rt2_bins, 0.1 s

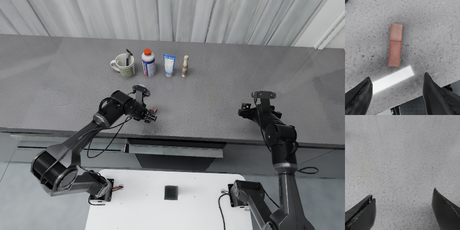R 282 -303 179, 79 -2 -61, -3 -100 0, 59. L 272 123 95, 32 -18 -93, -40 -92 4, 51. Camera -109 8 795, 48 0 -88, 3 -100 2

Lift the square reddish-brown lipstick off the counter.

0 128 128 128 128 128 128 101 131 128 118 130 128 127 121
